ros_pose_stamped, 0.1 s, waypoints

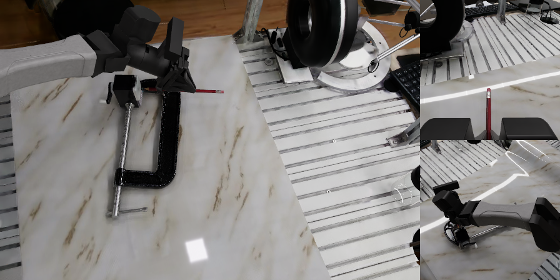R 615 201 74, 85 -26 -46, -29 -96 2, 5. Camera 482 -291 819, 17 42 -89, 96 -25 7
pose: {position: {x: 0.6152, y: 0.2006, z: 0.0742}, orientation: {x: 0.847, y: -0.120, z: 0.512, w: 0.082}}
gripper: {position: 0.0047}

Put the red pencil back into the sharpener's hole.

pose: {position: {x: 0.6095, y: 0.2018, z: 0.0696}, orientation: {x: 0.858, y: -0.120, z: 0.494, w: 0.077}}
gripper: {position: 0.0000}
